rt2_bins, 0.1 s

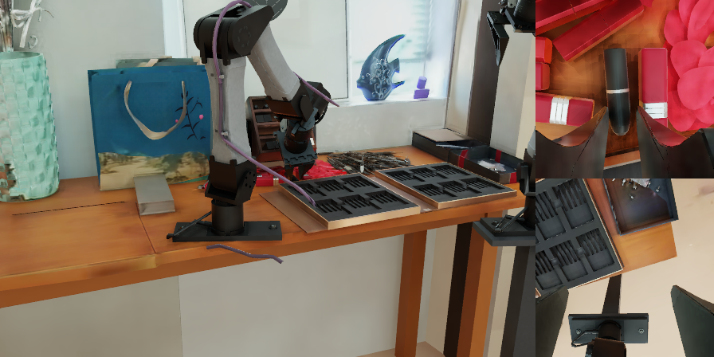R 273 -354 304, 48 0 -87, -2 -100 -1, 87. L 295 155 28, 72 6 -70, 19 -98 11, 23. Camera -1015 268 444, 95 -3 -31, -4 -100 0

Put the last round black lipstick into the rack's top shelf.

0 128 128 128 128 128 128 0 128 128 130 128 127 128 192
